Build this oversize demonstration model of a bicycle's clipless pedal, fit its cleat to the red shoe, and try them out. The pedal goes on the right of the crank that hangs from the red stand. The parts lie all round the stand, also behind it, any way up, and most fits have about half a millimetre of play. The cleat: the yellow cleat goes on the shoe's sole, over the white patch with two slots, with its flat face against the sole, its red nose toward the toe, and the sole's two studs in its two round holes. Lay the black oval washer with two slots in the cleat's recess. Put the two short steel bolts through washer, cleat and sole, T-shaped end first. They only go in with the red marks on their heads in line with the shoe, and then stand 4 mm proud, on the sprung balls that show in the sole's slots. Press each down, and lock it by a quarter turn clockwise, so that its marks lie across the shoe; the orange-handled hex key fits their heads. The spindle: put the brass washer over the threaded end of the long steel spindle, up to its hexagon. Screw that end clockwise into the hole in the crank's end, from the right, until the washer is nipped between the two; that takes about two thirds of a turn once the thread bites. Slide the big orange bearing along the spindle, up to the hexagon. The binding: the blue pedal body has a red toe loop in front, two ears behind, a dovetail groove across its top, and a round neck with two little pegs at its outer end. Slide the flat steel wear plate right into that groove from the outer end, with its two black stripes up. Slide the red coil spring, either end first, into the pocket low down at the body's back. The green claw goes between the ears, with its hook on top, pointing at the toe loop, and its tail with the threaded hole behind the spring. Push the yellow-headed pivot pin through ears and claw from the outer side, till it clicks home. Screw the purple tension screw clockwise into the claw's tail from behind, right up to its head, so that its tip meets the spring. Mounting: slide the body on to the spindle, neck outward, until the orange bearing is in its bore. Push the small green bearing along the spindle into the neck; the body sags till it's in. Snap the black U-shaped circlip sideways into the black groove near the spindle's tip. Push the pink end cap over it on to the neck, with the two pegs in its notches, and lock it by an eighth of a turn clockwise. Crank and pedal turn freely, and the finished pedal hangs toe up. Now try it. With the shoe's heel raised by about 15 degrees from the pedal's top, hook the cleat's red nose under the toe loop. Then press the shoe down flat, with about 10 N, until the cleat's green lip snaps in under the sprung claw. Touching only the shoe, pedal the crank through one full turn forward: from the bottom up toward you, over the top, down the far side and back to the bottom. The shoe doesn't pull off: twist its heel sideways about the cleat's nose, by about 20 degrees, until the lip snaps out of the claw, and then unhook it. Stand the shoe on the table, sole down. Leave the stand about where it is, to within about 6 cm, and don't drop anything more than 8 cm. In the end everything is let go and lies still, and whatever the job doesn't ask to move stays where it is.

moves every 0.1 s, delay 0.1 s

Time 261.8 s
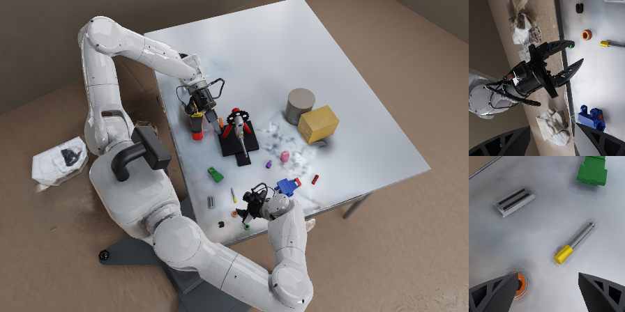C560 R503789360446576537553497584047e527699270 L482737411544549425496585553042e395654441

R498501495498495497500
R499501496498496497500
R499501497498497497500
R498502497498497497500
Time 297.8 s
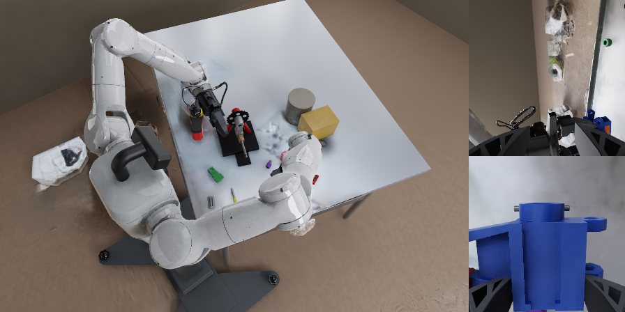C560 R543777387486599508409490459047e526671318 L488734408548533419484594529042e404657443

R494487502504501507490e499494494 L505499497493497502500
R497485500504502507490 L506499496492497503500e513501499
R498485501505503507490 L506499496493498503500e515500498
R499489502504502504490 L503502498496499503500
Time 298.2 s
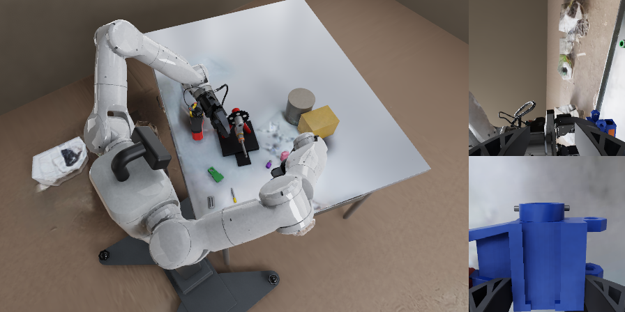C560 R541772387477596514410484461047e527670316 L491733407550526418481596519042e407658443

R498489502504501504490 L504501498495498502500
R495486502505501507490 L506499497493497502500
R496485501505502508490 L506499496492497503500
R497485502505502507490 L506499496492497503500e514500498
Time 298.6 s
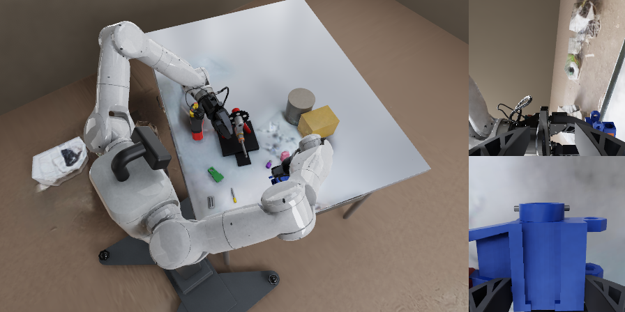C560 R539768387469593519410478461047e527670312 L493733406553521418477597510042e410659443

R499489502504502504490 L503500498495498502500e513498496
R498489502504502504490 L503502498496498503500
R496486502505502507490 L505500497494497503500
R495484502505501508490 L505499496492498503500
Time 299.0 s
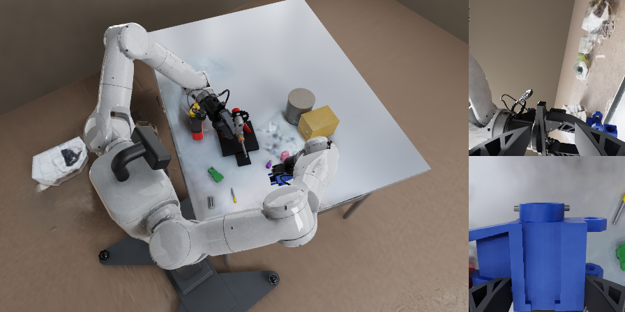C560 R537763388462589525411473462047e528670309 L495732405555515418474596500042e414659443

R497485502505502507490e500498493 L506499496492498503500
R498490501504502504490 L504500497495498502500
R499490499504501504490 L504500497495498502500
R496487501505501507490 L505499496493497502500
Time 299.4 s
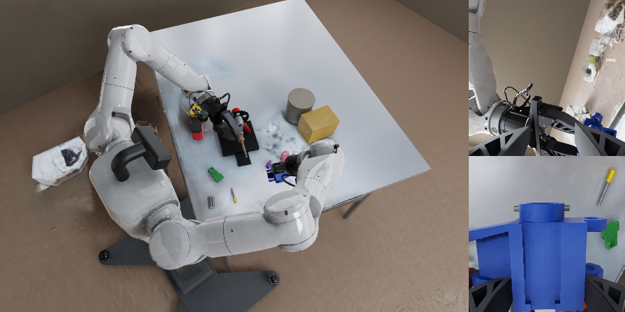C560 R536758388455584531413467462047e528670306 L497732404558510419471595491042e416661443

R496485502505502508490 L506499496492497503500
R496486502505502507490 L506499495492497503500
R497491501503502505490 L504499496495499502500
R497490501503502505490 L503499496495499502500
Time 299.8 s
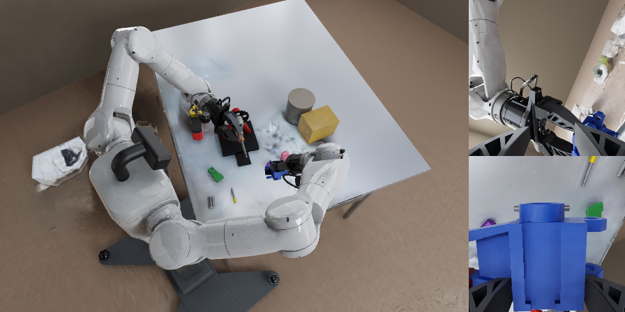C560 R534753389448577537416461462047e529671303 L499731403561504421468593480042e418662444

R496487501505502507490 L506498497493497502500
R496485501506502508490 L506499496492497503500
R496486501505502507490 L505499495492498503500
R498490501503501504490 L503500496495499502500
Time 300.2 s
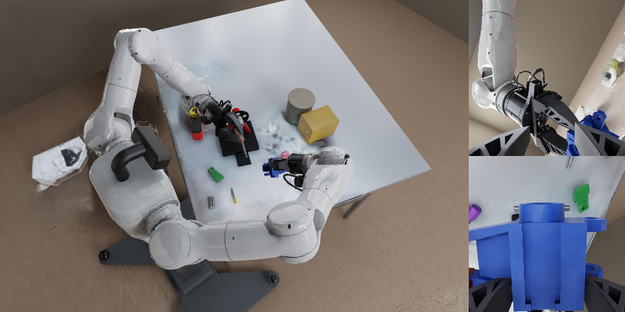C560 R532748389442569543419456462047e529672300 L502730402564498423466589470042e420663444

R497490500504501505490 L504500497495498502500
R495486501505502507490 L506498497493497503500
R495485501505502508490e500500495 L506499495492497503500
R495485501505501508490e500500496 L506499495492497503500e500508504
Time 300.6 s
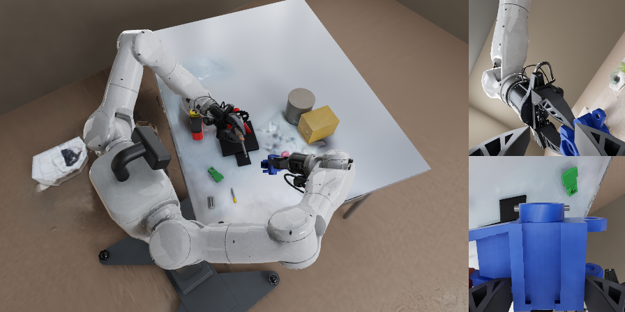C560 R531743390437561548422451461047e530673297 L504730402567494426465585461042e421665444

R498492500503501504490 L503500496494499502500e497507504
R498490501503502504490 L503498497495499501500
R496487501505502507490 L505499497494498502500
R495485501505502508490 L505499496493497502500
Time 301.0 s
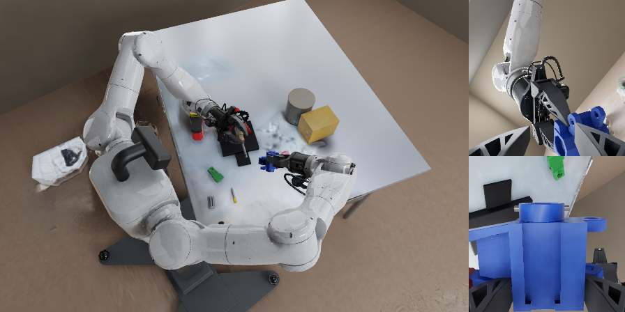C560 R530738390434553552426447460047e530674296 L506729400570489429464580453042e422667445

R495486500505502508490 L505499496493497503500
R496490500503501505490 L503499497495499502500
R497491500503501505490 L501500497497500501500e496505504
R495487501504501506490 L502500498498499501500e495505504
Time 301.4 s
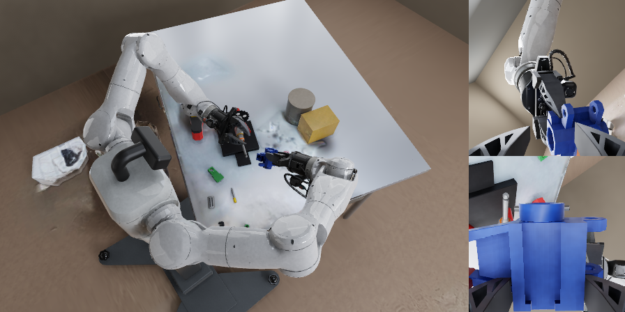C560 R528733390430544557430442459047e530675293 L508729399572486432463575445042e423668445

R496488500504501506490 L502499500497499500500
R496489500504501506490 L501499499498499500500
R496490500504501505490 L501500500498499501500
R497492500503501504490 L501500499
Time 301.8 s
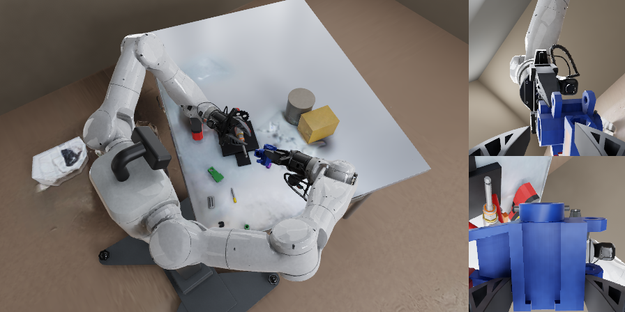C560 R527729390428536560434439457047e530676292 L508728399573484434464573442042e422669446

R497492501503501504490
R497492500503501504490
R497493500502501504490
R498493500502501504490
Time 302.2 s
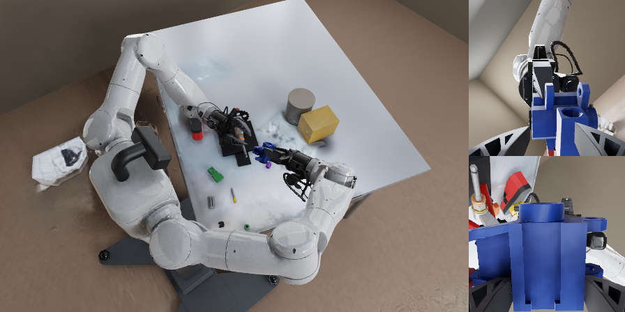C560 R526726390427530562436437456047e530677290 L509728399573484434463573442042e423669445

R498494500502500503490
R498494500502500503490
R498495500502501503490e501507494
R498495500502501502490e501507493 Le495503503
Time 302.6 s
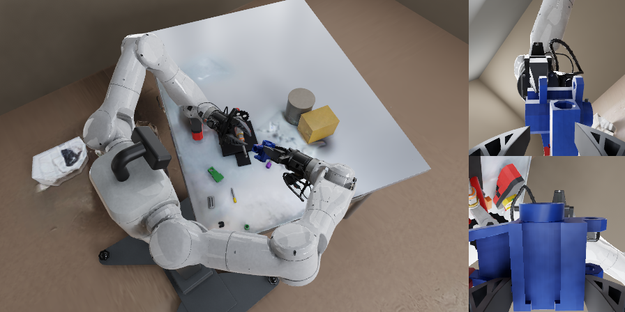C560 R525724391427525563439435455047e530678289 L509728399573484434463573442042e423669446

R498496500 Le494503503
R499496500501500502490
R499496500501500502490
R499497500
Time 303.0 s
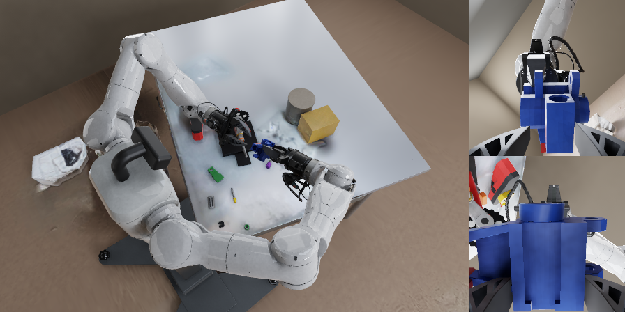C560 R524722391426523564440435454047e530680288 L508729399573484434463573442042e421670446

R499496500502501502490
R499496500502501502490
R499496500501501502490
R499496500501500502490
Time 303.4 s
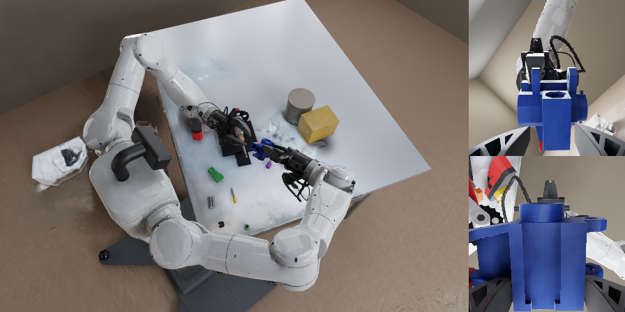C560 R524721391426520565441434453047e530680287 L509728399573484434463573442042e421670446

R499496500502500502490
R499495501e501507495
R499496500501501502490e500507495 Le494503503
R500497500 Le494503503
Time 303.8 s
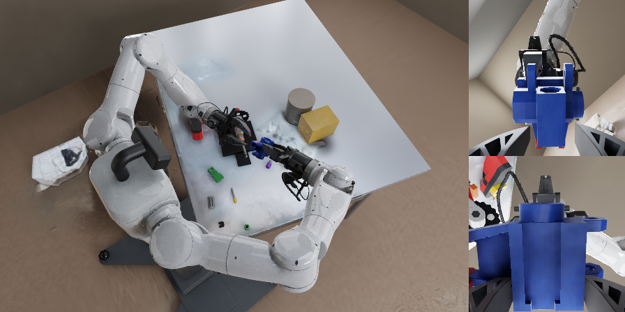C560 R524720391426518565442434453047e531681286 L509729399573484434463573442042e421670446

hold
hold
hold
L503499498
L506498495
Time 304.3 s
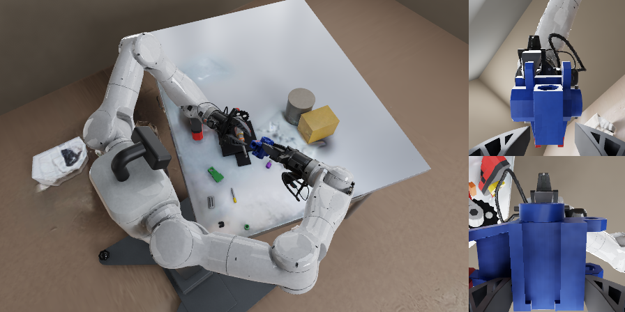C560 R524719391426517566443433453047e531682286 L509728399573484434463573442042e420671447

L505499495
L504499495
L505499495
L505499495
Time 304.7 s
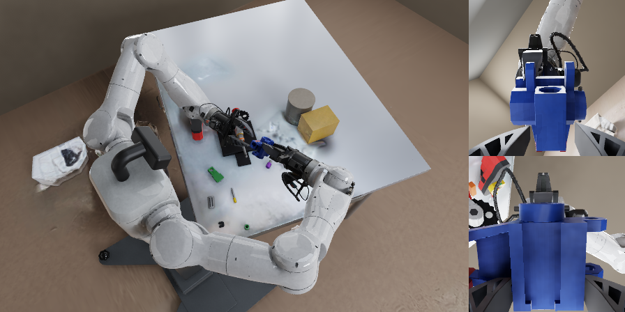C560 R524719391426516566443433453047e531682285 L511728397574484434463572442042e422670446

L505499495
L504499496e499503501
L504499496e497504502
L504498498
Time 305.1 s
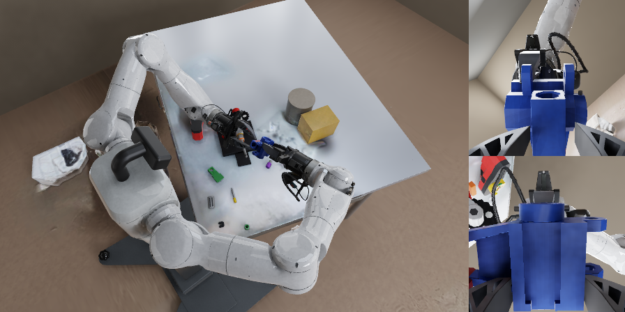C560 R524719391426516566443433453047e531682285 L513727395573484434463573442042e423670446

L503499498
L503500498
L503500497
L503500497
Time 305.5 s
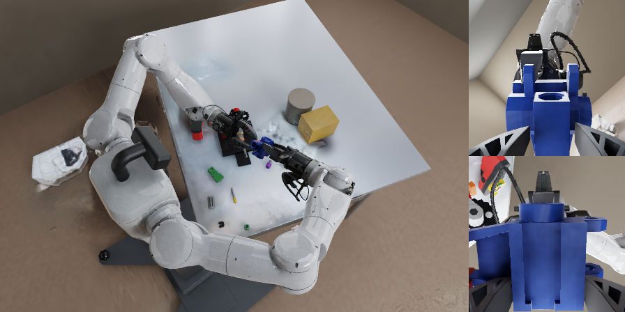C560 R524719391426516566443433453047e531682285 L514727394573484434463572442042e423671446

L503500497e497504502
L503500497e496505503
L503498499
L502499499
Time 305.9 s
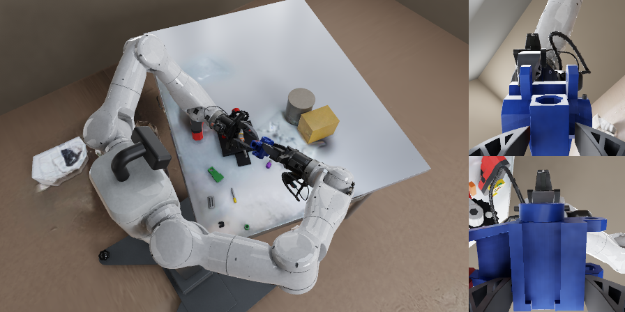C560 R524719391426516566443433453047e531682285 L515727393573484434463572442042e423672446

L502499498
L503500497
L503500497
Le496504503
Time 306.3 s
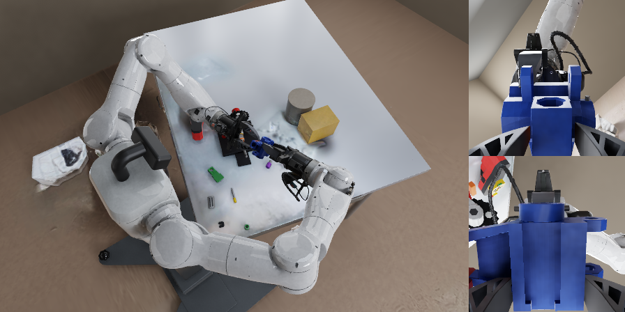C560 R524719391426516566443433453047e531682285 L516726392573484434463572442042e424672446

Le495504503
L500499502499500500460
L500499501500500500460
L500500501500500500472
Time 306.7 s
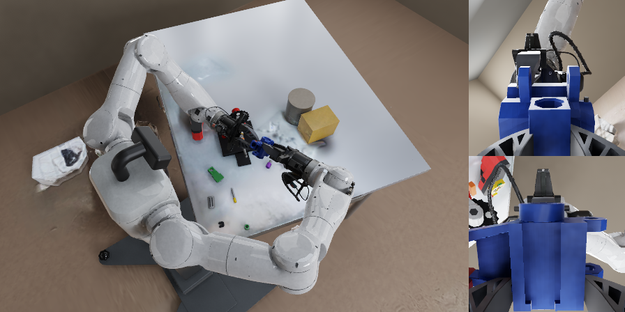C560 R524719391426516566443433453047e531682285 L516727392573484434463572442026e423673447

L500500500500500500475
L500500500500500500475
L500500500500500500475
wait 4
R500500500500500500520
R500500500500500500520
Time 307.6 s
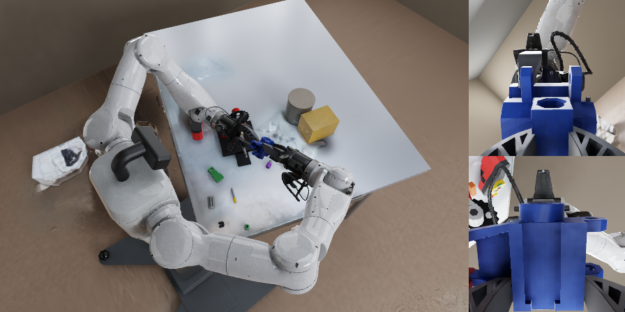C560 R524719391426516566443433453048e531682285 L516726392573484434463572442025e423673447

R500501500500500500517
hold
hold
hold
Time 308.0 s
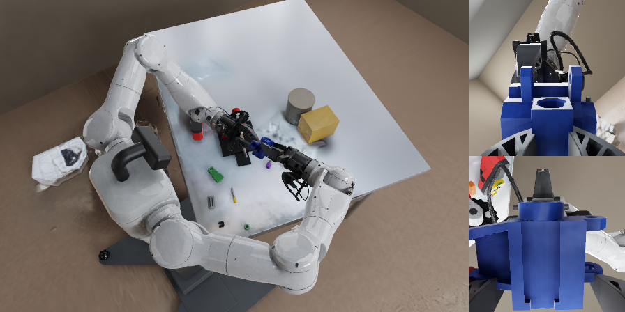C560 R524719391426516566443433453065e531682285 L516726392573484434463572442025e423673447

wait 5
R503499497
R505499495
R508498493
R509498492
R509498493
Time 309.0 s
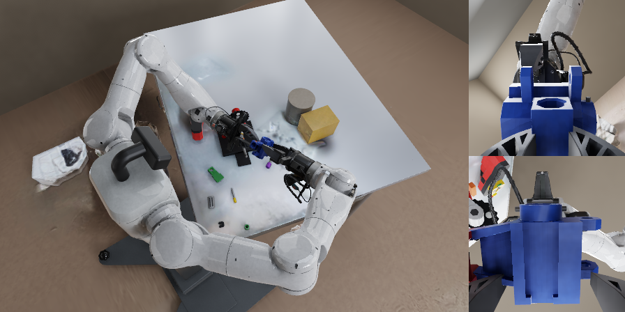C560 R525719389426516565443433452065e530682285 L516726392573484434463572442025e423673447

R508498494
R507498495
R505498497
R504498497
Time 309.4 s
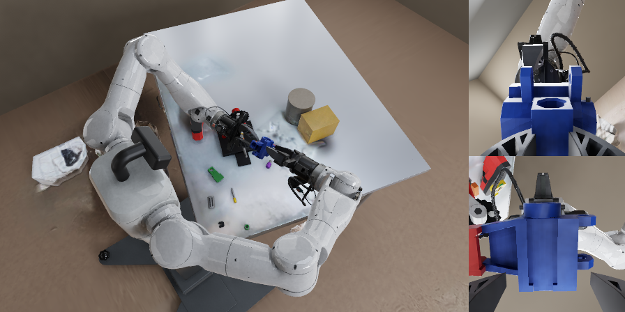C560 R528718387426516566443433452065e530682284 L516726392573484434463572442025e423673447

R505498496
R506499495e500506496
R505499496e500506496
R504498497
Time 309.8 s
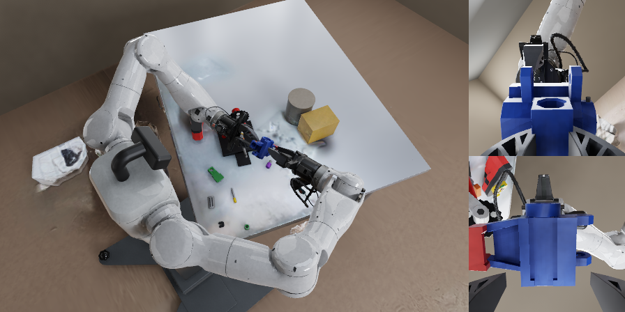C560 R530718385426517565443433453065e530683284 L516726392573484434463572442025e423673447

R504498497
R504499497
R503499497
R503499497
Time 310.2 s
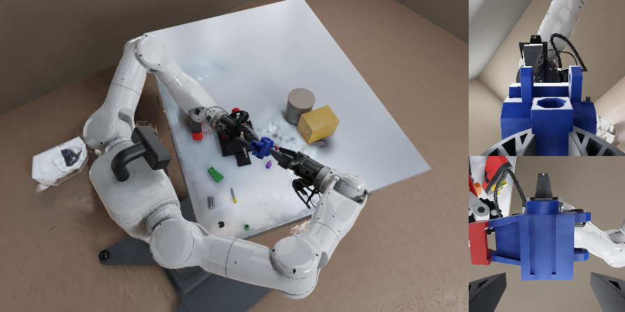C560 R531718384426516566443433452065e530684283 L516726392573484434463572442025e423673447

R503499497
R503500498
R503499498
R503499498
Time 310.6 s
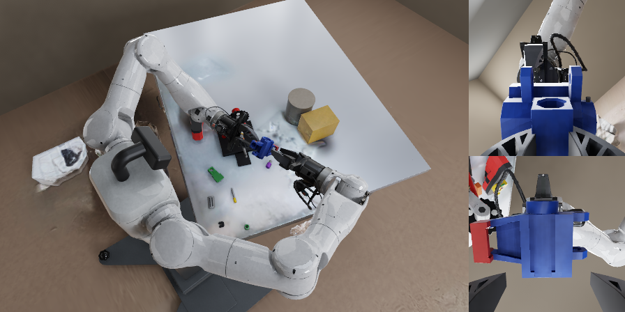C560 R532717383426516566443433452065e530684283 L516726392573484434463572442025e423673447

R503499497e500506497
R503500497e500507497
R504498498
R503498498
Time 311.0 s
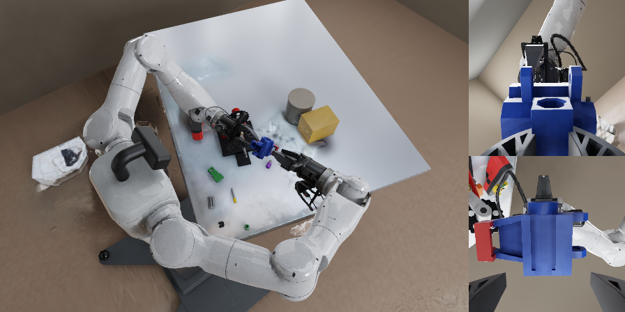C560 R533717382426516566443433452065e530685282 L516726392573484434463572442025e423673447

R502499499
hold
hold
hold
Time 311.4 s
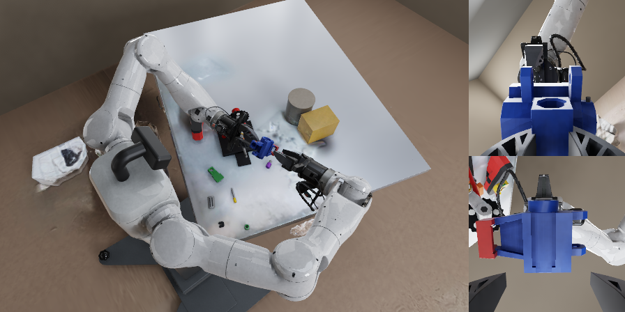C560 R534717382426516566443433453065e530685282 L516726392573484434463572442025e423672447

hold
R496505499499500498509 L497500502502501502490
R492509498497500496509 L493500504504501504490
R493506498498500497506 L495497504503500502490
R493506499497500497500 L495496503503501502490
R491510498496500496500 L493498504503501503490e486492501
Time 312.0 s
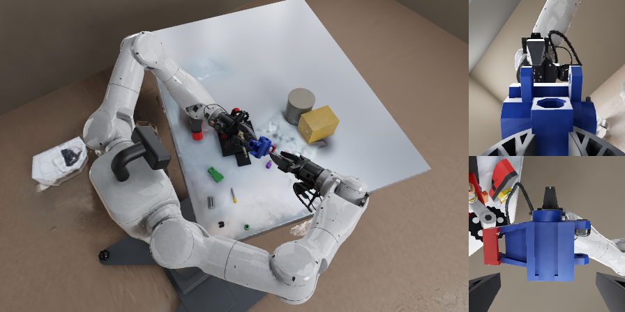C560 R532719381427520565441434454074e530685280 L515727393573489433460573444025e421669446

R490510498496499496500 L493497505504501503490e484491501
R490510498496500496500 L493496506504500503490
R490510498497500495500 L493496506504500503490
R491508498497500496500 L494496505503500503490
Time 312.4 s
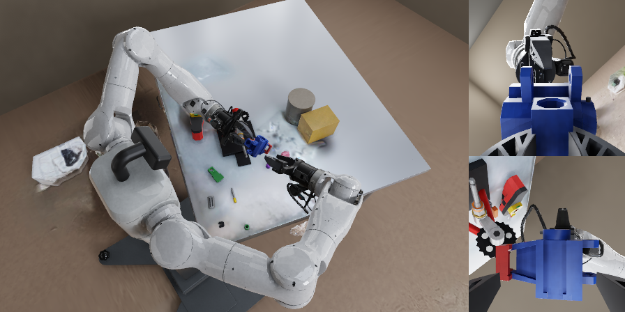C560 R528725381429530564436435459074e529684278 L511727395573497431455573449025e416665445

R492509498497500497500 L494497504503501503490e486492499
R491510498497500496500 L492497504504501504490e483493500
R490511498496500495500 L493495506504500503490
R489509498496499496500 L493495506504500503490
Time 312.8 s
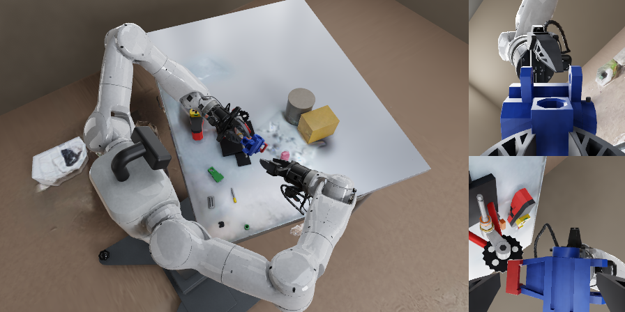C560 R524729380431537562432437462074e528683275 L508727396572505430450573454025e412661444

R490510498496499496500 L493497505504501503490
R490511498496500495500 L492497504504501503490e485493498
R492507498497500497500 L495497504503501503490e483499502
R492507498498500497500 L496495505503500502490
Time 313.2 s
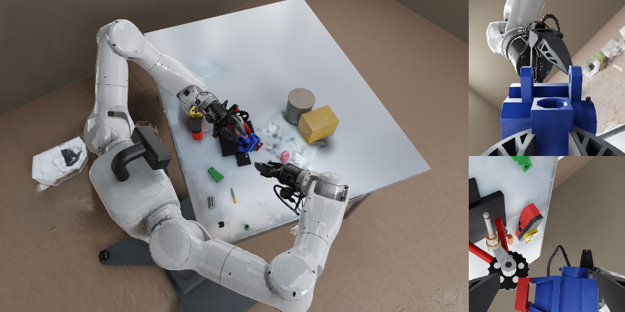C560 R520733379433545559428440465074e527682274 L504727398570513430445572459025e408656442

R492510498497500496500 L495495505504500502490
R490510497496500496500 L492497505504500503490
R490510498496500496500 L492497505504501504490e483496498
R489510498496500496500 L492497505504501504490e480500500
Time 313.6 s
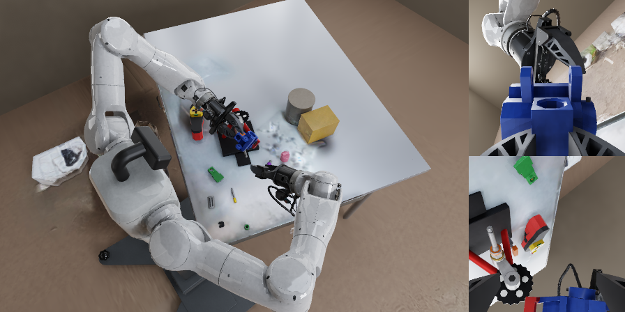C560 R517737379436551557425442468074e526682272 L502726400569521430441571463025e404653440

R489510498496500495500 L494494506503500502490
R492507498498499497500 L495496504503500502490
R492507498498499497500 L495497503503501503490
R492510498496500496500 L493497503504501503490e481503501
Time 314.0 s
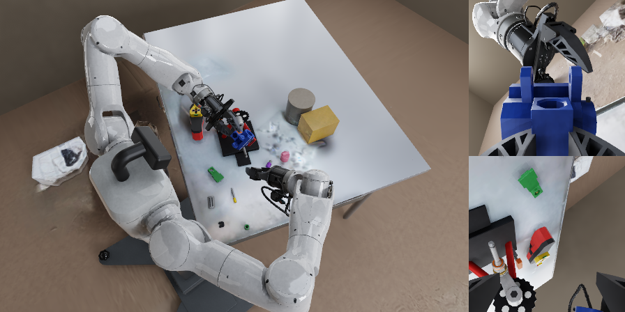C560 R514741378439557554422445471074e526682271 L499726402567527431437570466025e398652439

R490510498496500496500 L492498505505501503490e476507504
R490510498496500496500 L494492505503500502490
R489510497496500496500 L494495505503500503490
R489510498497500496500 L493498505504501504490e485501499
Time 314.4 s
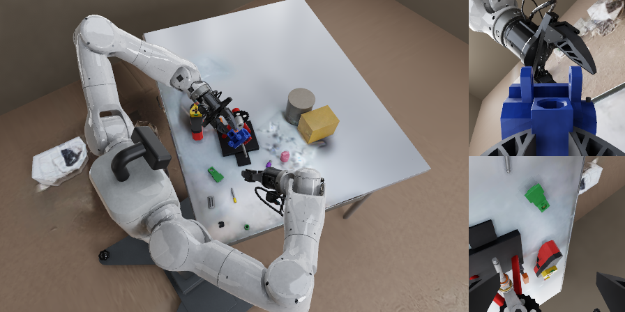C560 R510746377443565551418448474074e526681271 L496725403564535432433568471025e392652439

R492507499498500497500 L495498504503501502490e483508503
R492507498497499497500 L498493503503501499490
R491509498496500496500 L496496504505502500490
R488510498496500496500 L494498504506502500490e486506501
